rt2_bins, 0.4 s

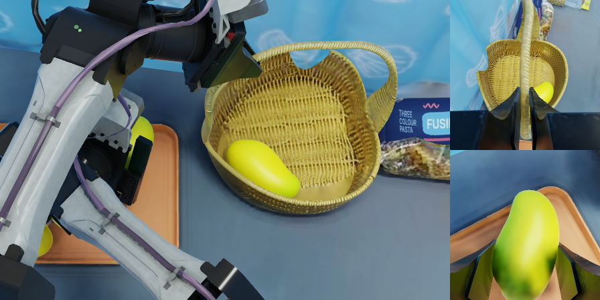R 385 175 39, 73 -26 -64, -35 -94 -2, 66. L 448 0 254, 23 -87 -44, -94 -31 12, 9. Camera 58 -21 1047, 33 5 -94, 14 -99 0

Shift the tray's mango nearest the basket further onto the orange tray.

0 129 128 126 128 128 128 178 128 128 128 128 128 128 255
